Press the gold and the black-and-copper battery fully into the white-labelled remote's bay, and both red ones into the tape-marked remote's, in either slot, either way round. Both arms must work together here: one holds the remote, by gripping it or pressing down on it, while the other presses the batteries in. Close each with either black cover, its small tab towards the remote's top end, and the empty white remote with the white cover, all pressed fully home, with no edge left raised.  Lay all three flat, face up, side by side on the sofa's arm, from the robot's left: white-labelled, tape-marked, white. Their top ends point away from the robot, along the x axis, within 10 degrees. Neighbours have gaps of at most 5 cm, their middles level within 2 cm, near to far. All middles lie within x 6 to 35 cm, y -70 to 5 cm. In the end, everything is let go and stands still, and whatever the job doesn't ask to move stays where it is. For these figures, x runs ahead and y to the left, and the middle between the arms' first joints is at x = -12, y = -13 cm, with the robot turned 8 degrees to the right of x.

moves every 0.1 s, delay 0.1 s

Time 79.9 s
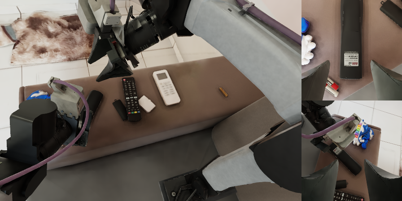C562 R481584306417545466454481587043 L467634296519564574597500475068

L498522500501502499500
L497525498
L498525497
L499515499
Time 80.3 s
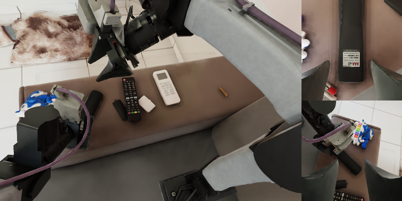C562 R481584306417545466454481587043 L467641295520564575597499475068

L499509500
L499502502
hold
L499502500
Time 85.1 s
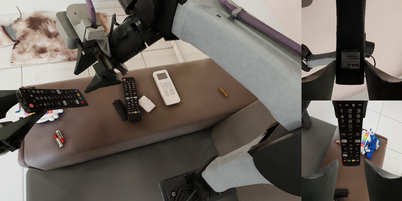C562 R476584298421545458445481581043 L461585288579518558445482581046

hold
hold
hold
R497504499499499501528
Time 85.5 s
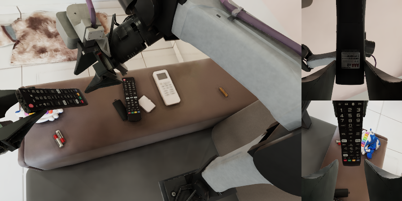C562 R476584298421545458445481581043 L461585288579518558445481581046

R493508497499499502528
R484517493497499503516
R478527486494499503500
R480530480491499500500
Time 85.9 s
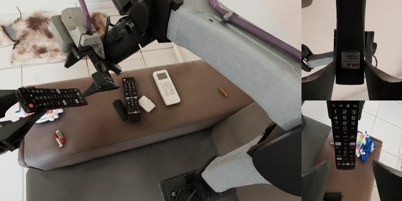C562 R471586299420543458445474579070 L461585288579518558445481581046

R483527478490500498500
R489519483491501497500
R495516486492501496500
R500512492493502496500
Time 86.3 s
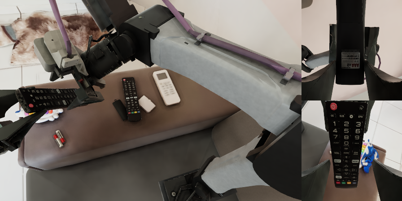C562 R464592294420540455444476579070 L461585288579519558445481581046

R501511496495502497500
R502509497496502498500
R503509497497501498500
R503509497497501497500
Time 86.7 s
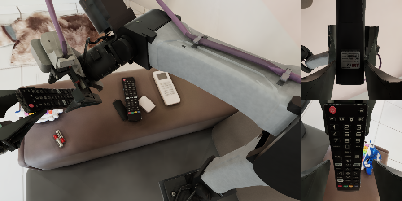C562 R464592293420539455444478580070 L461585288579519558445481581046

R503508497497501498500
R503506498
R502504499
hold
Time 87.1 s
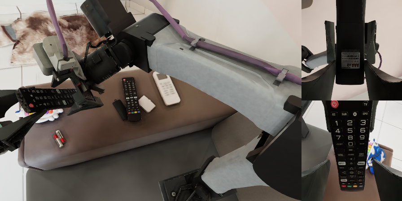C562 R465595293420540455445482581070 L461585288579519558445481581046

hold
hold
hold
R500498500
R500498500
R500498500
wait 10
R500498500501499500460
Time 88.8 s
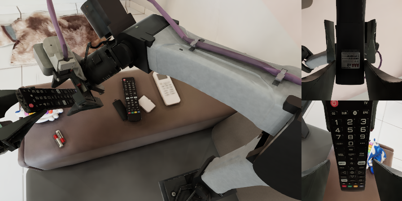C562 R464595293420540455445482581070 L461585288579519558445481581046

R500498500501499500460
R500497500501500500460
R500497500500500500460
R500497500500499500460
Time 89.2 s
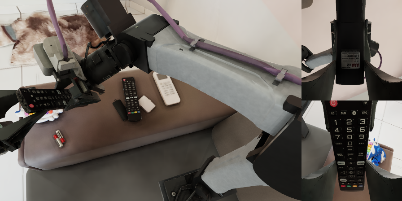C562 R464595293420540455445482581044 L461585288579519558445482581046

R500497500501499500460
R499497500
R499498501
R499498501
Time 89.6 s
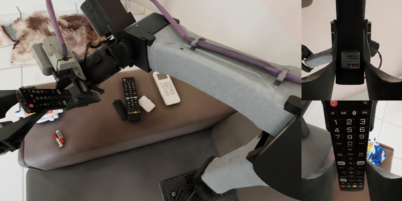C562 R465595293420540455445482581044 L461585288579518558445482581046

R499498501
R499499501
R499499500
hold
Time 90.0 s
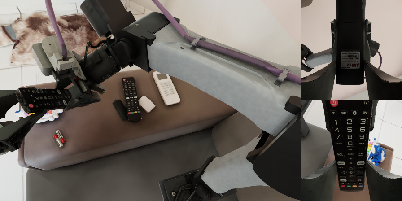C562 R465595293421541455444482581044 L461585288579518558445482581046

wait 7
L500501500500500500527
L500501500500500500527
L498503499500500500523
R501504500 L497503498
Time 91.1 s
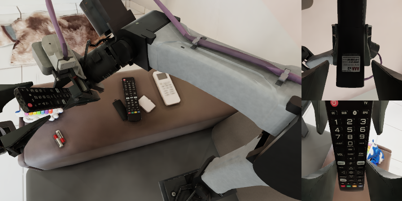C562 R464593293420540454444480580044 L461586288579519558445480581071

R502505502498502498490 L491509496
R502505504498503498490 L486512495501501499500
R508512517498509494490 L480514494506501502500
R514518529497514490490 L477514494513501507500
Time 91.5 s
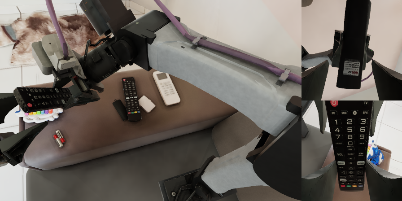C562 R464593293420539454444480580044 L458592286580521557443496582072

R528530551494526482490 L477515493516502509500
R540542568492534476490 L479515493516502510500
R554549575490541471490 L485509495515502510500
R562551574489543469490 L492503497513502509500
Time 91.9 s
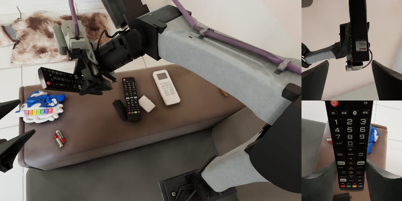C562 R473599308417548471462491592044 L451598284579519558442493581072

R570547568489544469490 L496498500509501506500
R576544564489545470490 L496497502505500503500
R583541557489546471490 L496496503503499501500
R589539551488547471490 L496496504
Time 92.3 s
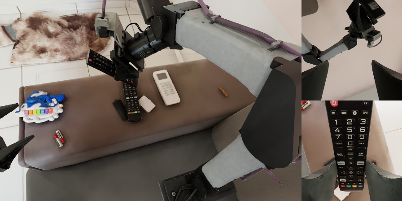C562 R494612328427569498504508600044 L450599282579519558445482582072

R595537541487547471490 L496495504
R599535535487547471490 L496495504
R603532524487547472490 L496496504
R605530517487548472490 L497497503
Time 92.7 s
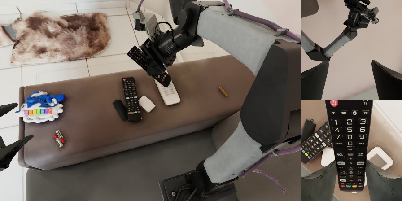C562 R523623341451586515551514585044 L450599282579520558445481582072

R600528507488545473490 L498497503
R594528500488542474490 L499497502
R570531496491531479490 L499498502
R549534494493522484490 L499498501
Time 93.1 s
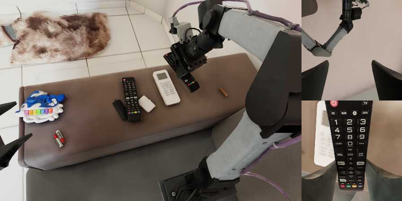C562 R552630344478596519584508554044 L449598283579519558445481581072

R529534492494514489490
R518535487494509492490
R513531487494506493490
R511526487494505494490
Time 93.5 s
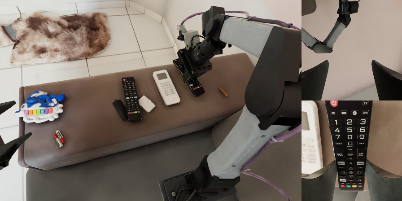C562 R558638344487597519590503544044 L449598283579518559444481581072

R511521488495505494490
R511518489496504494490
R511515489496504494490
R510514489496504495490
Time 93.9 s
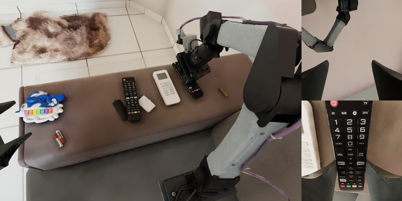C562 R559641344487598518590503544044 L449598283579518559444481581072

R510513489496504495490
R510512490496504495490
R510512490496504495490
R510512490496504495490
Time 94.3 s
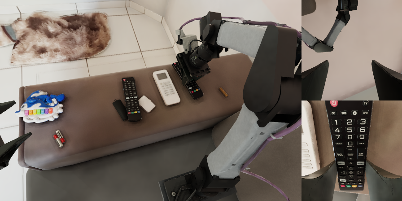C562 R559641344488598518590503544044 L449598283579518559444481581072

R509510491496503495490
R507506495498502497490
R504502498
R502501499
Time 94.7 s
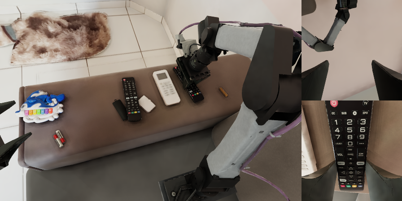C562 R560644342491598515591502541044 L449598283579518559444481581072

R502501499
R502501499
R502500499
R502501499
R502500499500500499519
R502499500500500499519
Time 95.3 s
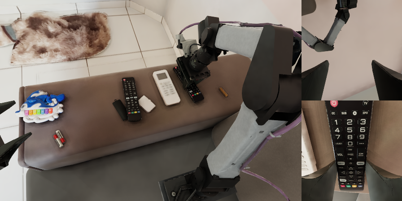C562 R560644342491598515591502541045 L449598283579518559444481581072

R502496500501500499517
R498491503
R496479504
R496467505
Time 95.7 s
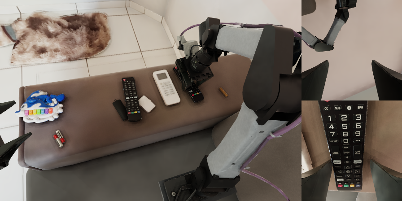C562 R562645341493599514592500540062 L449598283579518559444481581072

R491455508504499501500
R487447514508499502500
R470452510509501502500
R452463504508504502500
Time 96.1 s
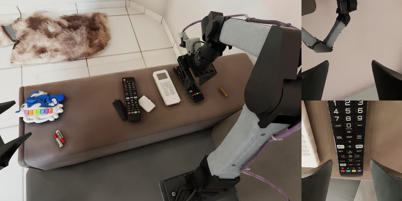C562 R562637339494599511592501539062 L449598283579518559444481581072

R428476494505507502500
R415483486504511502500
R409487480503514502500
R409489476503517503500
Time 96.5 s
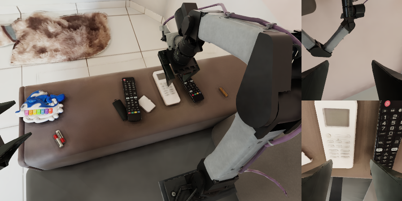C562 R540633337495599514593499537062 L449598283579518559444481581072

R415490477503518503500
R420491480503518503500
R439491489503516503500
R457494494501513502500
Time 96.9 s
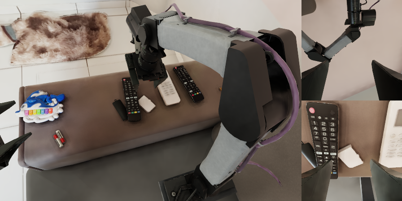C562 R514633328496599516596499527062 L449598283579518559444481581072

R476494499501509502500
R485493502502506502500
R489491501501502501500
R489491501
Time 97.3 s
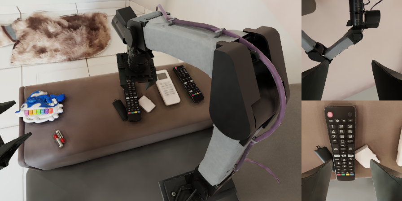C562 R508634327498599516599499517062 L449598283579518559444481581072

R488491501
R488492501
R491494501
R495497501
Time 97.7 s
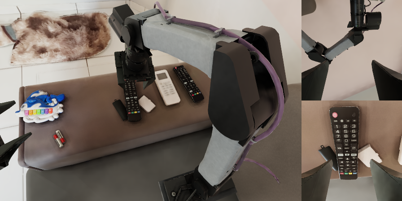C562 R506632328497598517598500517062 L449598283579518559444481581072

R498499500
hold
hold
hold
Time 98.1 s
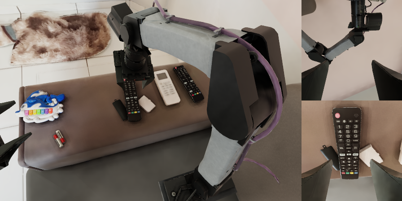C562 R506632328497598517598500517062 L449598283579518559444481581072

hold
R498503499
R497507499
R496513498
R496519499
R499518497
R503517494
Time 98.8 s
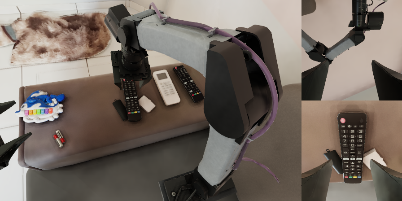C562 R504634329496598519598501518062 L449598283579518559444481581072

R504514494
R503513495
R504515495
R504517495
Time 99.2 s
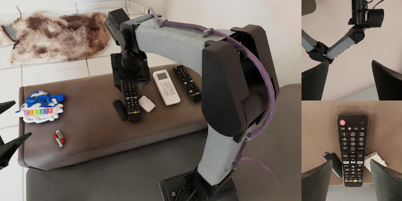C562 R503636329496598518598500518062 L449598283579518559444481581072

R504518495
R505519494
R505518494
R505517494
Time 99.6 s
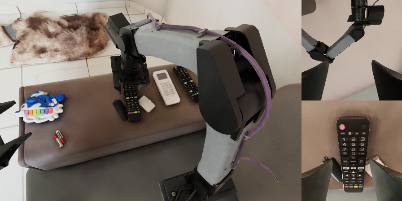C562 R503640329496598518598500518062 L449598283579518559444481581072

R504514494
R504512495
R504510495
R504509495
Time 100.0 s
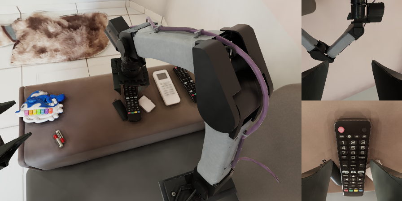C562 R503642329496598518598500518062 L449598283579518559444481581072

R504508494
R504508494
R504506495
R502503498
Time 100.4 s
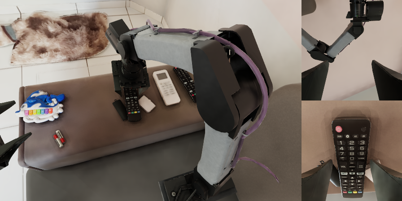C562 R504644328497598517598500518062 L449598283579518559444481581072

hold
hold
hold
R500499500500500501460
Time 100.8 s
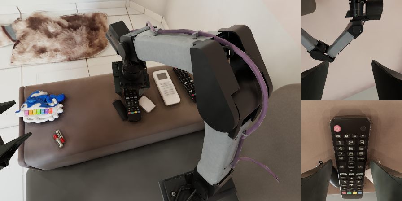C562 R505644327497599517598500518062 L449598283579518559444481581072

R500499500500500501460
R500499500500500501460
R500499500500500501460
R500499500500500500460
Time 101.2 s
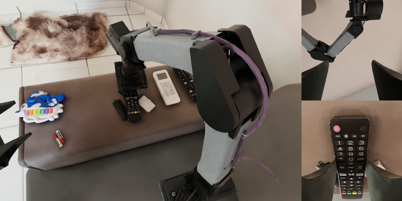C562 R505644327497599517598500518045 L449598283579518559444481581072

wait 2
R500493501
R500488501
R500472501
R499456502
R489447505504494506490
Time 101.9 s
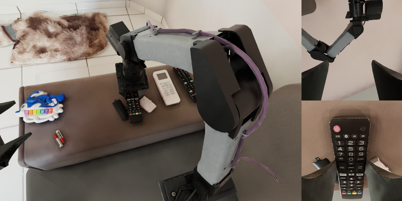C562 R506643325501599512598497518045 L449598283579518559444481581072

R480442507506489511490
R467446497505473518490
R457453486504459522490
R449454475505446527490
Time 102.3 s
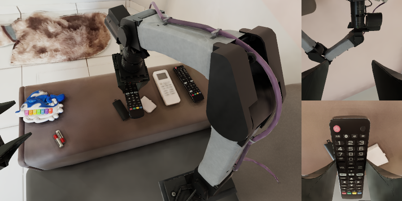C562 R502631324491599513595505530045 L449598283579518559444481581072

R445452472507439531490
R446448469511436533490
R448447465513435534490
R450445462517436536490
